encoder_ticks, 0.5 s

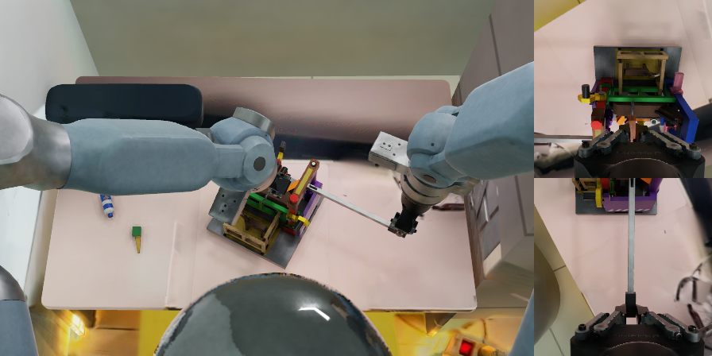R joints 64 67 -143 106 104 -21 -9, 394 -264 145, 0 1 -100, 82 -57 -1, 14. L joints -40 -79 97 -90 41 -23 34, 501 -58 148, 28 -20 -94, 57 82 -1, 10. Camera 5 8 1215, 43 -5 -90, -11 -99 0
2781,2808,425,3252,3231,1810,1950,14,1595,1155,3153,1023,2518,1787,2431,10

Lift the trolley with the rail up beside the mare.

2773,2830,437,3237,3253,1806,1947,0,1595,1155,3153,1023,2518,1787,2431,0
